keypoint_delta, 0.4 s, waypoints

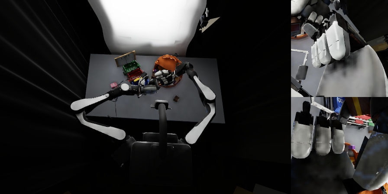R 89 989 483, -97 -16 16, 19 -95 24, 34, tips 31 105 75, 33 44 81, 25 75 10, 40 75 -2, 55 74 -17. L 60 953 455, 14 73 67, 94 12 -32, 43, tips 33 -108 71, 35 -40 74, 16 -73 11, 30 -72 -4, 44 -72 -18. Camera 1192, 1 95 31, 100 -2 0

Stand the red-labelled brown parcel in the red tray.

R499500500504484503497517495t500500500i500500500 L512516506513496499502499503t500501500i500499500
